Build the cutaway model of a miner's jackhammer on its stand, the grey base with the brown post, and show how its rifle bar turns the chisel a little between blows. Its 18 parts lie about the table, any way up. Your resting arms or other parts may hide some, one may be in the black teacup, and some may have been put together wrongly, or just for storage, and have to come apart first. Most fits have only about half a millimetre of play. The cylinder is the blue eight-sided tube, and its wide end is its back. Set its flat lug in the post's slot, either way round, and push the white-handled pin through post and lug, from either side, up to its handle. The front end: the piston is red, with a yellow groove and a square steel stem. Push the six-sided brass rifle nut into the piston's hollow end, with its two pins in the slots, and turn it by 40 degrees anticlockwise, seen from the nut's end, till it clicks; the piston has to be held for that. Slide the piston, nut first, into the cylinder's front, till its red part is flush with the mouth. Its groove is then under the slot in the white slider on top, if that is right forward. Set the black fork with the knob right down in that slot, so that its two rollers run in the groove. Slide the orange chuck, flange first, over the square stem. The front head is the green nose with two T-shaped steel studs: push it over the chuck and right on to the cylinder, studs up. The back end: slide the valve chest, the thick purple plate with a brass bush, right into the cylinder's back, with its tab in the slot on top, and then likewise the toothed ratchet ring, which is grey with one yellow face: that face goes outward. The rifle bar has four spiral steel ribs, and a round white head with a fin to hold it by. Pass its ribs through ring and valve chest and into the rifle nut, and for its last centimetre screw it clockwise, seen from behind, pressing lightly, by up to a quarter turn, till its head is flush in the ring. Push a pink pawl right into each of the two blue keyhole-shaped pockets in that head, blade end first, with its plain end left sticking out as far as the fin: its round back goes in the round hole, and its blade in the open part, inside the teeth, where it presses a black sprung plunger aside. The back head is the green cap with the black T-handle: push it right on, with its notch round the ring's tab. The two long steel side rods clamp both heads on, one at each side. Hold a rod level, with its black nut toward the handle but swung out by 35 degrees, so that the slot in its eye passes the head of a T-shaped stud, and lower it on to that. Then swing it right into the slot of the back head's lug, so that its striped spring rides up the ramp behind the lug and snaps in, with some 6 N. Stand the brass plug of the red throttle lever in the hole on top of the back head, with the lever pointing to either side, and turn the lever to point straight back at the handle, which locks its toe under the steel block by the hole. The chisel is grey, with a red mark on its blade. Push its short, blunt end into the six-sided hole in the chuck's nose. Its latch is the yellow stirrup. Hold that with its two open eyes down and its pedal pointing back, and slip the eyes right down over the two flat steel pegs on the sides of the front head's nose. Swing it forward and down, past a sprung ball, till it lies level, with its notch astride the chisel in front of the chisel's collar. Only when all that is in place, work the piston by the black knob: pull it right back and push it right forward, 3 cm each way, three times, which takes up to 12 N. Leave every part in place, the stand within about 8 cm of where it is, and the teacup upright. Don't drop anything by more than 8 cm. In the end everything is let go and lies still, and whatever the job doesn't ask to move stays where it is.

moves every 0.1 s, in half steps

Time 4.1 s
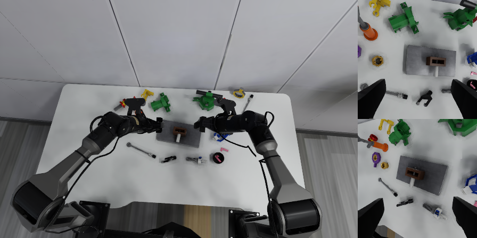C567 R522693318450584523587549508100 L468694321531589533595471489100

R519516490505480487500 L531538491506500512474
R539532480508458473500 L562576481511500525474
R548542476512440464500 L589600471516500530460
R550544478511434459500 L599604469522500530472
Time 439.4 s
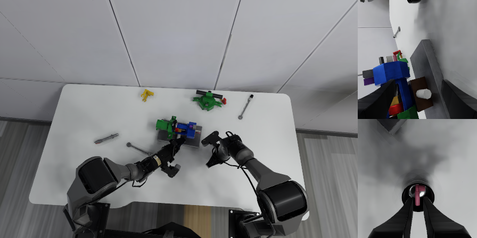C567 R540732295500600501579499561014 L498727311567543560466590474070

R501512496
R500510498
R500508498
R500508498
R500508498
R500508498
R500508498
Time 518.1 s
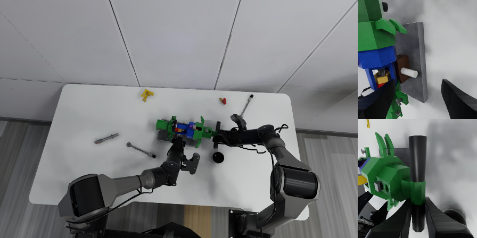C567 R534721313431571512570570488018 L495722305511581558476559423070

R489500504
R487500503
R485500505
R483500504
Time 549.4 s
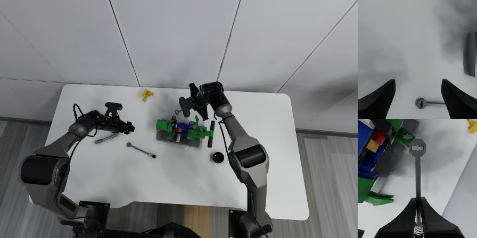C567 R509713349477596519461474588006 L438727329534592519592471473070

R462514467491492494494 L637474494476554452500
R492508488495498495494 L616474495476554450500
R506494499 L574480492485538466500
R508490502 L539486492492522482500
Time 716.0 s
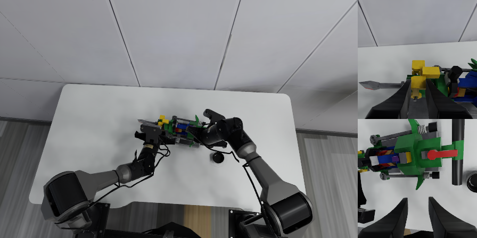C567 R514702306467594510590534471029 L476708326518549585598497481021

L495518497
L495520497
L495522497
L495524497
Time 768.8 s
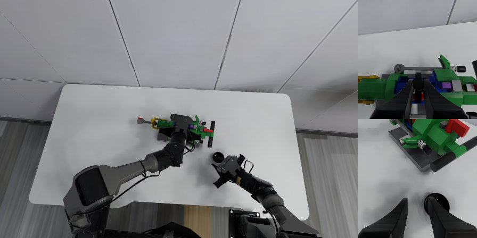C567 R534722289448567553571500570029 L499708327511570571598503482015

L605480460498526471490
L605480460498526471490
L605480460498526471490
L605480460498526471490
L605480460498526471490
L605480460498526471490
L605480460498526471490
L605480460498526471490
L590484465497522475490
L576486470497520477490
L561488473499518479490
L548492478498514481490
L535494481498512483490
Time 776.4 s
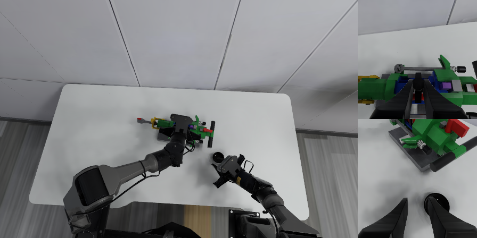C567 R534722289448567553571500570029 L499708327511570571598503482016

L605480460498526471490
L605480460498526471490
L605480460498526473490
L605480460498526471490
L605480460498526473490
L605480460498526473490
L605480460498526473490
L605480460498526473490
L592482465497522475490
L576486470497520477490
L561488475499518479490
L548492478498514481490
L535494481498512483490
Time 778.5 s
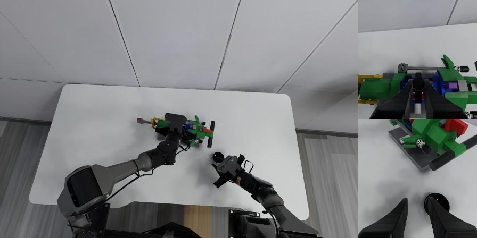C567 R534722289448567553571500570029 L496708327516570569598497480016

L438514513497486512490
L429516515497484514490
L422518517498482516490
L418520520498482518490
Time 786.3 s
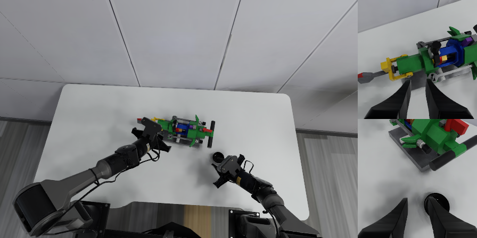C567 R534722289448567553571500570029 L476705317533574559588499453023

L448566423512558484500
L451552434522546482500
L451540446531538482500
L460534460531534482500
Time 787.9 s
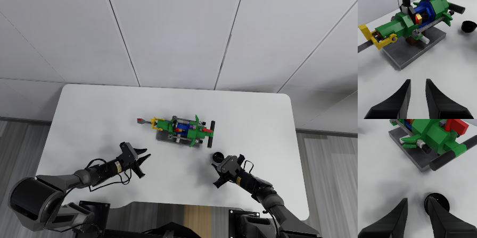C567 R534722289448567553571500570029 L462721299567556549559501419023

L498506502
L498506502
L498506500
L498506502
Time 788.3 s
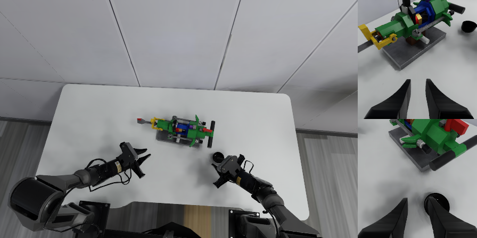C567 R534722289448567553571500570029 L462721299567556549558501419023

L498506502
L498506500
L498506502
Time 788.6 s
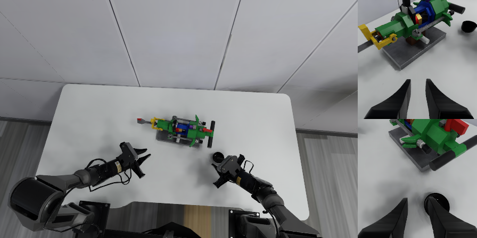C567 R534722289448567553571500570029 L462721299567556549558501419023

L498506502
L498506500
L498506502
L498506502
L498506500
L498506502
L498506502
L498506500
L498506502
L498506502
L498506500
L498506502
L498506502
L498506500
L498506502
L498506502
L498506500
L498506502
L498506502
done
